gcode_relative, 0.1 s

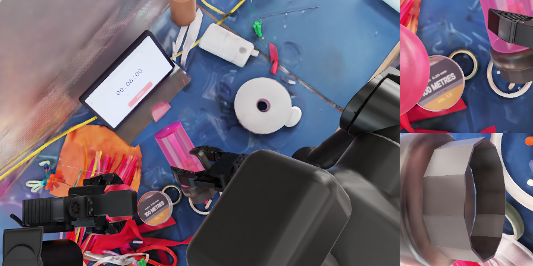R 255 -50 91, 77 29 -57, 6 85 53, 75. L 297 114 172, -20 -25 -95, -69 73 -4, 78. Camera 146 16 1214, 10 -13 -99, -78 -62 0

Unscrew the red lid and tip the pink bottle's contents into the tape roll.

T1 G91 G1 X2.3 Y-4.7 Z0.7 A2.4 B3.0 C-0.8 S55.2
T2 G91 G1 X-0.5 Y-0.8 Z-0.1 A-0.2 B0.1 C0.1 S60.5
